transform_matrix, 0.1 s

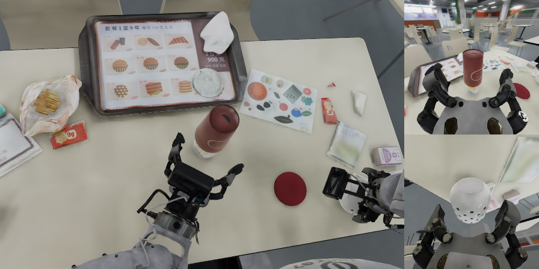R 224 -358 64, 7 -20 -98, 87 -47 16, 120. L 337 52 210, 86 -50 6, -50 -87 1, 120. Camera 181 200 838, 27 -20 -94, -10 -98 18
right matrix: 0.490 0.869 0.069 0.224 0.860 -0.468 -0.202 -0.358 -0.143 0.158 -0.977 0.064; gripper: 0.120
left matrix: -0.045 -0.500 0.865 0.337 0.038 -0.866 -0.499 0.052 0.998 0.010 0.058 0.210; gripper: 0.120

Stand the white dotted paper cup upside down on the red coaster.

right matrix: 0.483 0.873 0.065 0.222 0.863 -0.462 -0.205 -0.360 -0.149 0.155 -0.977 0.050
